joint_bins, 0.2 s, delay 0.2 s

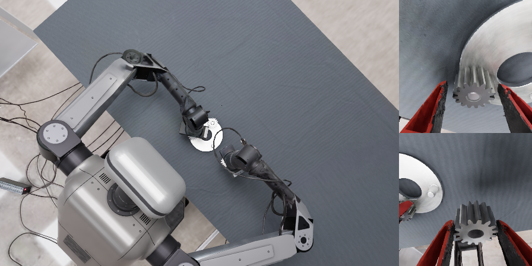R joints 26 142 -53 -5 -87 107, 297 -153 119, -20 5 -98, -29 -96 1, 42. L joints -13 166 -69 20 85 -130, 282 8 30, -18 -11 -98, 56 -83 -1, 55. Camera 267 -36 1303, 3 3 -100, 71 -70 1

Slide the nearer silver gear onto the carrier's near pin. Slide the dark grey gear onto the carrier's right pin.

128 134 124 128 128 130 75 124 128 130 124 128 126 144
